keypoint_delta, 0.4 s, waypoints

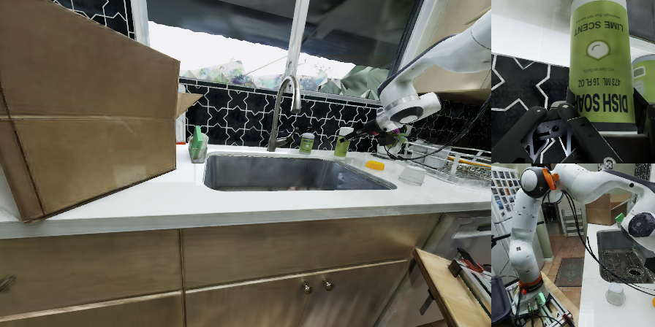R 561 104 847, -43 61 67, -83 3 -55, 54. Camera 460, 3 33 94, 100 -10 0

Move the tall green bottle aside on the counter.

R499487499462497480529493524
